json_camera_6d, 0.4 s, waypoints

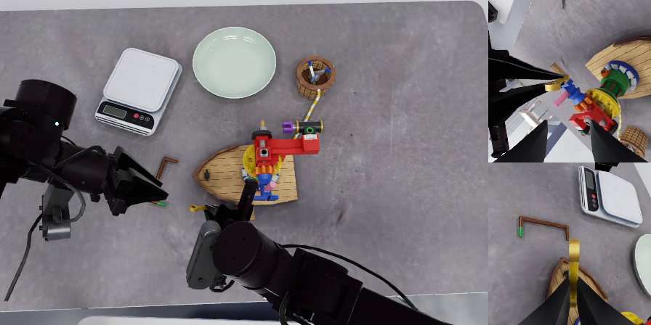R -54 78 566, -54 -36 76, 31 -93 -22, 6. L -129 39 520, 74 29 61, -46 -44 77, 31. Camera 748, 0 -32 -95
{"right": {"position": [-0.054, 0.078, 0.566], "rotation": [-0.780, -0.115, -0.615, 0.309, -0.926, -0.219], "gripper": 0.006}, "left": {"position": [-0.129, 0.039, 0.520], "rotation": [-0.488, 0.852, 0.190, -0.464, -0.438, 0.770], "gripper": 0.031}}

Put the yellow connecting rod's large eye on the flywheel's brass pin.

{"right": {"position": [-0.067, 0.061, 0.569], "rotation": [-0.692, -0.250, -0.677, 0.491, -0.851, -0.188], "gripper": 0.000}, "left": {"position": [-0.129, 0.039, 0.520], "rotation": [-0.487, 0.852, 0.191, -0.464, -0.438, 0.770], "gripper": 0.031}}
